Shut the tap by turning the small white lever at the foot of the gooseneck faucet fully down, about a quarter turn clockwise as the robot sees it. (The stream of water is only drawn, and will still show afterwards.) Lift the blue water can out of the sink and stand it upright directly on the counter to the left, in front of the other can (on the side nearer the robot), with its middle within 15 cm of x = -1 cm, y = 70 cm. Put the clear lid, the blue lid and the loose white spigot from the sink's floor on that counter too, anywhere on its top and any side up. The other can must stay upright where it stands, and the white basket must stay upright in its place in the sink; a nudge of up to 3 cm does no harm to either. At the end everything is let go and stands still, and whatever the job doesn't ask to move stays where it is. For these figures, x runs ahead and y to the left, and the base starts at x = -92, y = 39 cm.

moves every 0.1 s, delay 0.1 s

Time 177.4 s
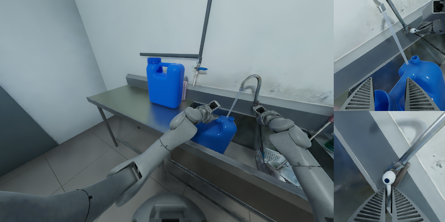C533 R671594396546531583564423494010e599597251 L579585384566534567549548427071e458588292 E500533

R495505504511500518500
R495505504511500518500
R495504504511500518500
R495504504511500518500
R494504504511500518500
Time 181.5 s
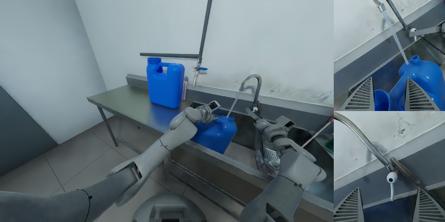C533 R657593394522502598587545480118e565602268 L579585384566534567549548427071e458588292 E500533

R500497499
R500497499
R500498499
R500498499
R500498499
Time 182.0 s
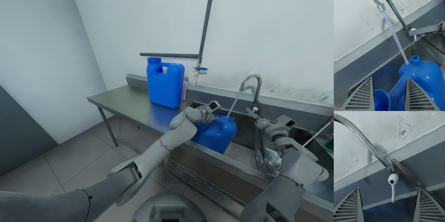C533 R656592394521502598587545480118e565602268 L579585384566534567549548427071e458588292 E500533

R500498499
R500498499
R500498499
R501498499e503501496
R501498500e503501496
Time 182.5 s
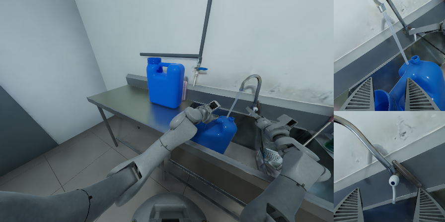C533 R657590393522502598587545480118e565602268 L579585384566534567549548427071e458588292 E500533

R499499500
R498500500
R498501500
R498502501
R498501501
R498501501
hold
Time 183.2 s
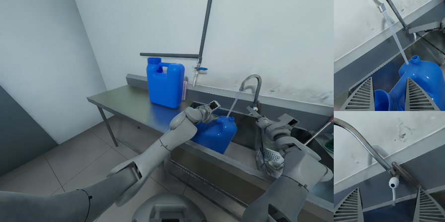C533 R657589393522502598587545480118e566602267 L579585384566534567549548427071e458588292 E500533

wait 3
L503504500502500502500e500499501
L510513499507502509500e502494506
L515524500514503518500e505488513
L517530501521504524500e506483517
L514531505526505527500e506480519
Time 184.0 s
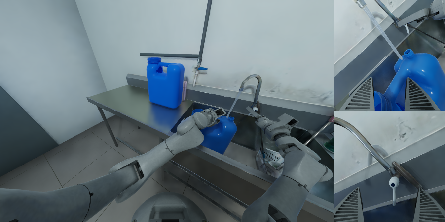C533 R657589393522502598587545480118e566603267 L585593382562537569536565433071e460585295 E500533

L507529509528505528500e506480519
L501523512527505526500e505481516
L499516512523505521500e503485513
L498508510515503513500e501490508
L498502507506501505500e500495504
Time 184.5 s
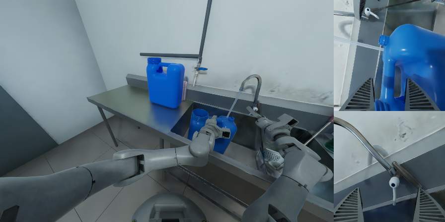C533 R657589393522502598587545480118e566603267 L588607384554530578496594466071e463577302 E500533

L499498503
hold
hold
hold
L504502505
L508503510
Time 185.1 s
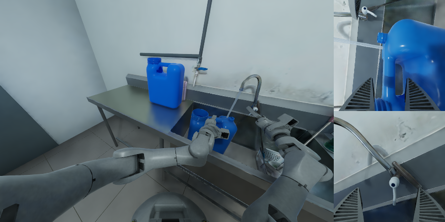C533 R657589393522502598587545480118e566603267 L587607386553529579493595470071e464576302 E500533

L510504511
L511504510
L511505510
L510504510
L510504510500501500494
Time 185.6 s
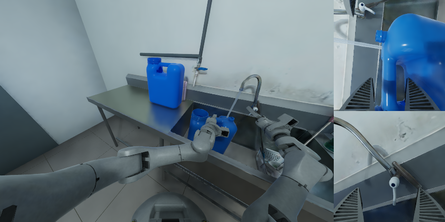C533 R657589393522502598587545480118e566603267 L591609392553529580493595470071e468574302 E500533

L509504509500501500494
L508504509499500500488
L508503508499500500488
L508502507500500499490
L507502506
